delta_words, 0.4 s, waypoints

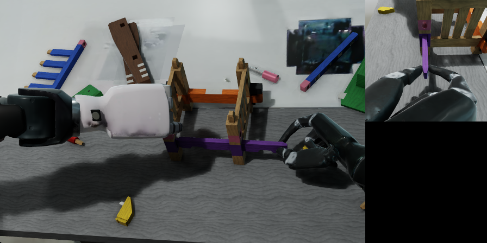R 26 673 464, -84 50 19, 23 1 97, 7, tips 3 95 171, 5 128 182, -7 91 119, -28 92 121, -46 95 119. L -152 623 497, 11 86 49, 98 0 -21, 17, tips 14 107 163, 16 150 169, 22 103 108, 41 105 108, 58 110 105. Camera 720, -15 77 62, 98 19 0

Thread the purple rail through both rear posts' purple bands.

R left 10 up 1 away 1 tipright 1 close 7t500500500i500500500 L left 1 down 2 near 1 tipaway 0 close 17t500500500i500499500
